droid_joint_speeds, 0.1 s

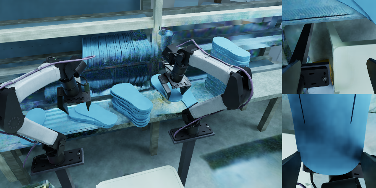R joints 24 50 52 -73 6 14, 131 -261 156, 35 4 -94, 16 -99 2, 78. L joints -39 61 56 -67 -9 -35, 150 200 151, 33 -5 -94, -5 -100 4, 86. Camera -607 107 780, 77 -21 -61, -26 -97 0

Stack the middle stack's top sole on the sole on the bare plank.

[-0.61, -0.07, -0.18, 0.15, -0.24, -0.49, 0.42, -0.53, 0.32, 0.32, -0.12, -0.20, -0.59, 0.00]
